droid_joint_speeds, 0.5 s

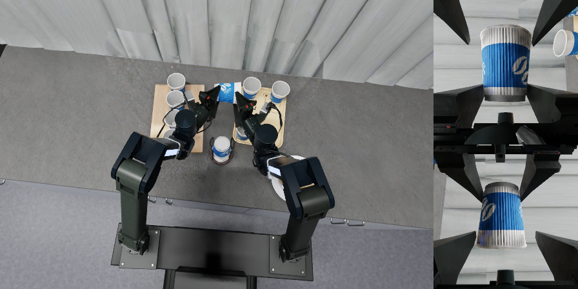R joints 20 116 47 70 -12 91, 477 -45 261, 86 51 1, -1 0 100, 83. L joints -22 121 56 67 11 -89, 508 18 254, 85 -52 -1, -1 -1 -100, 59. Camera 56 6 1002, 33 1 -94, 6 -100 1

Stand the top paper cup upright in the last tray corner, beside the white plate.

[0.01, 0.13, 0.22, -0.09, 0.01, 0.00, 0.00, 0.00, 0.00, -0.01, 0.00, -0.01, -0.01, 0.32]
